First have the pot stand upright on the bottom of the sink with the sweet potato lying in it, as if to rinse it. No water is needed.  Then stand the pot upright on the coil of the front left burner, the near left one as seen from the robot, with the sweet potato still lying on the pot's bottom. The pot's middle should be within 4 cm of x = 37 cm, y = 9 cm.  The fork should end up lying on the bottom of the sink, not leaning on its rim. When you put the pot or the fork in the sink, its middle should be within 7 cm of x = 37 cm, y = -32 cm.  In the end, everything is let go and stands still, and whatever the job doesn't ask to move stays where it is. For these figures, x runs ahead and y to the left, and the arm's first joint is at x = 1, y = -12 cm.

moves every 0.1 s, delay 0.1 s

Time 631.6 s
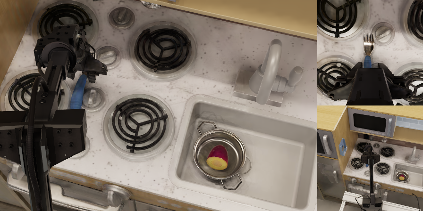C565 R462713367502599516401499517029

R498500498
R498499499
R498500498
R498500498
hold
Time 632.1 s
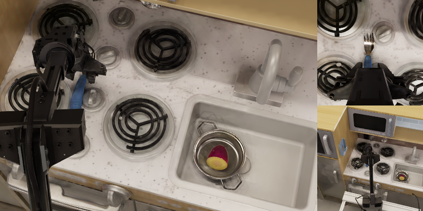C565 R462713367503599515401500516029

hold
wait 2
R497507503
R495515506501500500500
R497520506
R499521504
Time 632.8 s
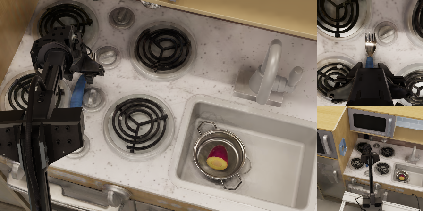C565 R461717368503599514401501517029

R500513503501500501471
R500506502501500501471
R500501502501500500483
R500501502501500500483
R500501502501500501483
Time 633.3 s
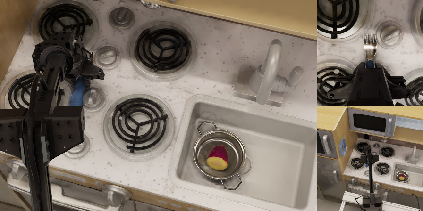C565 R461720368503599514401501516018

R501493501
R502483499500501501490
R506478498
R508476497
R507484498
R504492499
R503497499
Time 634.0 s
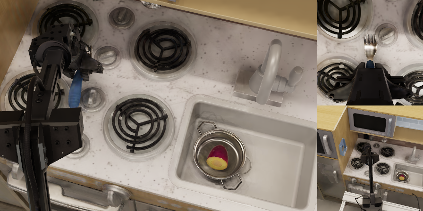C565 R461714368503599516401500517018

R503498498
R503498498
R503497499
R503497499
R502499500
hold
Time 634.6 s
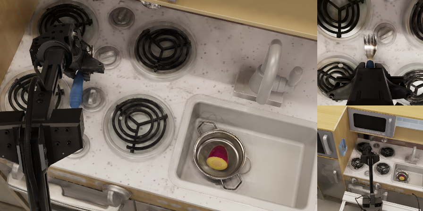C565 R462713368503599515401501517018

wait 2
R506493494
R511486489500498500490
R525484478501496501490
R535487468502495501490
R545490461502496501490
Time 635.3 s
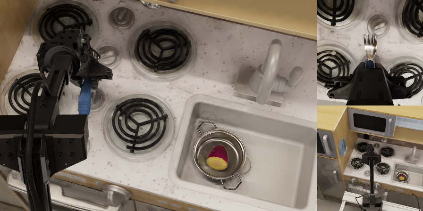C565 R469710358502599513400501507018

R549491459502496501490
R551492461503496501490
R554493462502496500490
R559496466502496500490
R562499470501497501490
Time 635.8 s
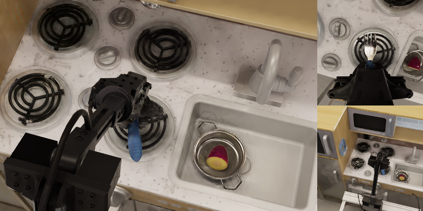C565 R491708338499599513401500488018

R566503476501498501490
R568505480501498501490
R570508486500498501490
R570512489500498501490
R569514493500497501490
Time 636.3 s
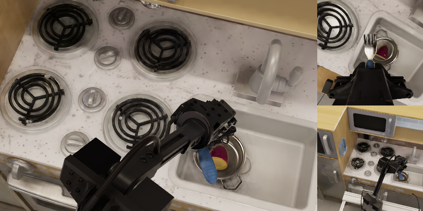C565 R522708331497599514403501475018

R568514493499496501490
R562523495500497501490
R555532495500497501490
R533546495
R514555498
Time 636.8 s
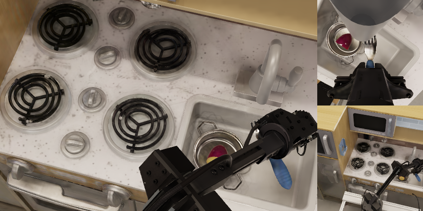C565 R550718330496599514405501467018

R501549501499500501490
R498539506
R496528508
R494522509501499500490
R495513506501499500514
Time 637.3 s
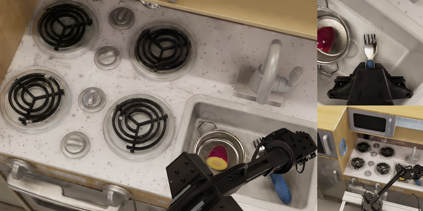C565 R551735329495599512405499468018

R497506505501499500512
R498502506501499500510
R498502506
R497502505
R497503504
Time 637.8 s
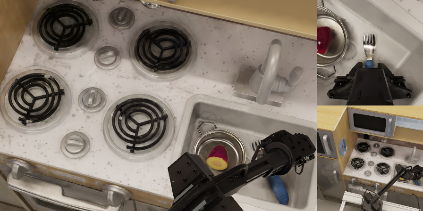C565 R551736330495599513405500468029

R497502504
R498501502
hold
hold
hold
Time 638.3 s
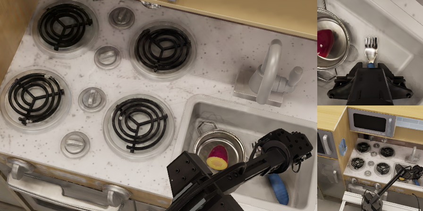C565 R550737331494599513406499467029

R501490500
R500479500
R495469500501508500493
R491459501502515499493
R484469504504523499500
R479481507506528499500
R477495505504526500500
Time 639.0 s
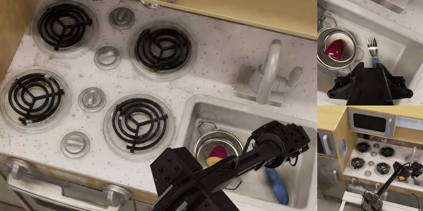C565 R544725331500598519400500497023

R478502504503523500500
R483508503502517500500
R485512501501511501500
R492507500501506501500
R496503499
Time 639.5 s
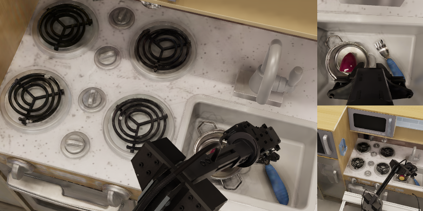C565 R537728333505597522403500522023

hold
hold
R500508500500502500500
R500515500501503499500
R499520500
R498521500499500500500
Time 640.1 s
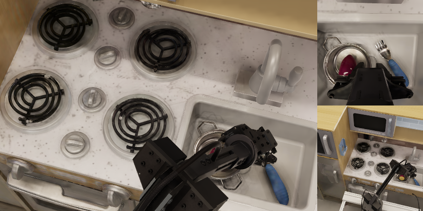C565 R537732333507597524403501525023

R498514499499499500478
R499505500500499500478
R501500501500500500490
R500501500500500500491
R500501500500500500491
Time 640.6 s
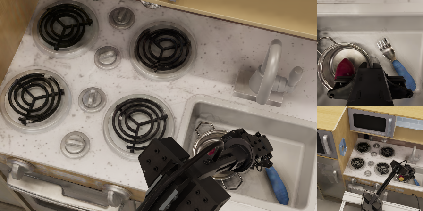C565 R537735333507597523403500526010

R499490499
R500478499499500501491
R500465499
R502452500
R503457500
R503466500
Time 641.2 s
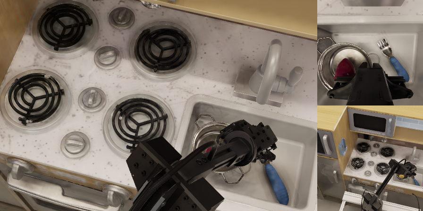C565 R536722334505597524403499526010

R502481499
R501491499
R501496498
R501497497
R501497498
R501497498
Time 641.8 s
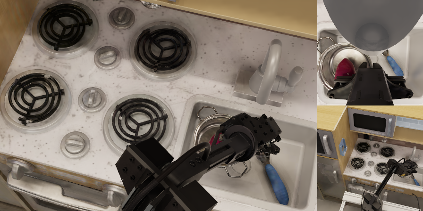C565 R536718334505597524403499525010

R501498499
R501498499
hold
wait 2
R497490499
R494479499
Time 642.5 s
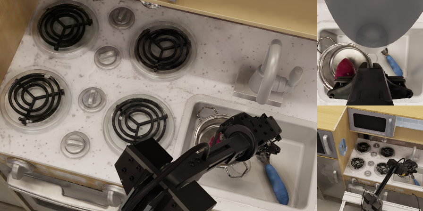C565 R536717333505597523403499526010

R477473498501498498491
R461473497501496498491
R446479497501494498491
R439484499502493498491
R434489500502492499491
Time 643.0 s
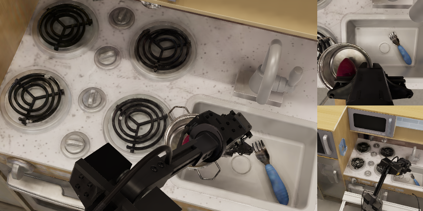C565 R517707329504598522403499523010

R433489502502491499491
R433492509502490499491
R432494515501490499491
R432498523501490499491
R432501529501488499491
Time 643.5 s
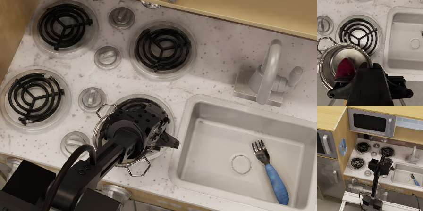C565 R488704332503598522401499516010

R436504536501488499491
R439506541500489500491
R440510540499490500491
R442511540499490500491
R450517532499491500491
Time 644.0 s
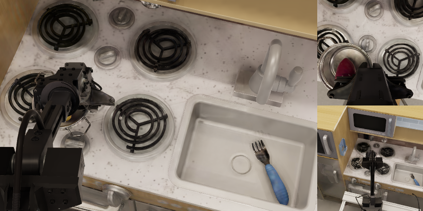C565 R462705352501597525400500504010

R458523524499493500491
R472525512499496500491
R483525505
R491516501500498500515
R495507502501499500515
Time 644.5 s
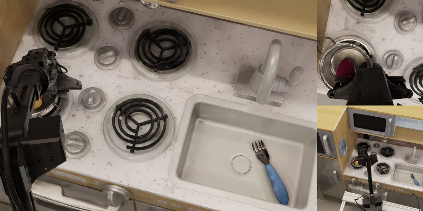C565 R451714358500597523400500499012

R497502502501499500512
R497502502
R498502501
R498502501
R498502500
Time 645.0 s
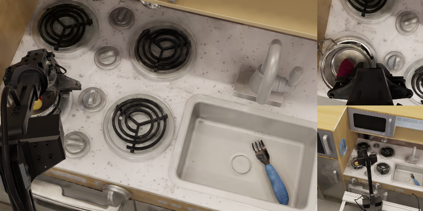C565 R451713359500597524400500499024

R498501501
R499501501
hold
hold
hold
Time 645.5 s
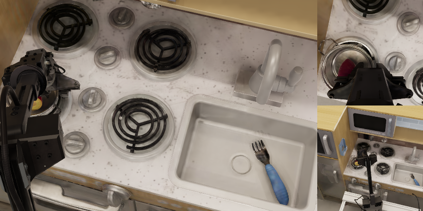C565 R451714359500597524400500499024

hold
R501487499
R502474498499501501500
R512464483499501501527
R521458470501501501527
R530466457501502501516
R535475452502504501500
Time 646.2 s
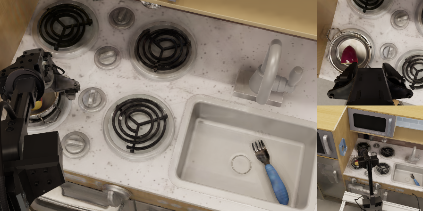C565 R455701348500597523400501495050

R530484461502504501500
R523486473502504502500
R512492487501503502500
R507495496501503501500
R503497499
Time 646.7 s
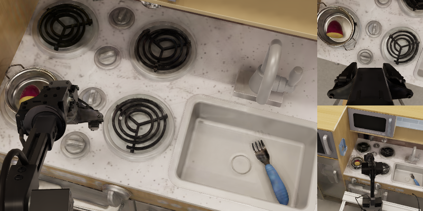C565 R464697336500597524400501497050

R502498499
R502498499
R502498499
hold
hold
hold
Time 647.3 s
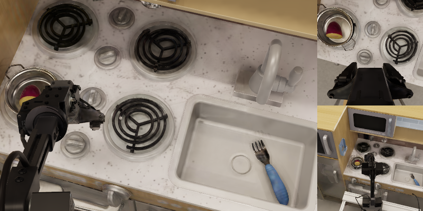C565 R464697336500597524400501499050

hold
hold
hold
hold
hold
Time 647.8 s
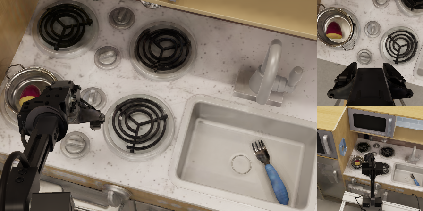C565 R464697336500597524400500499050

hold
hold
hold
hold
hold
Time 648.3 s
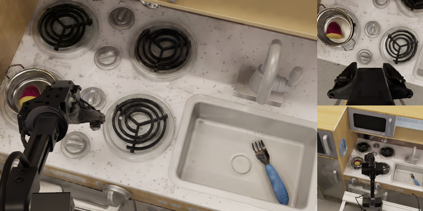C565 R464697336500597524400500499050

hold
hold
hold
hold
hold
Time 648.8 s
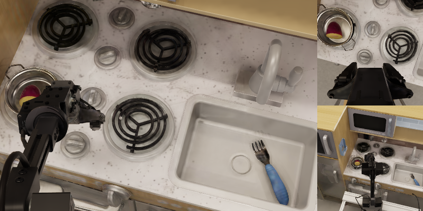C565 R464697336500597524400500499050

done
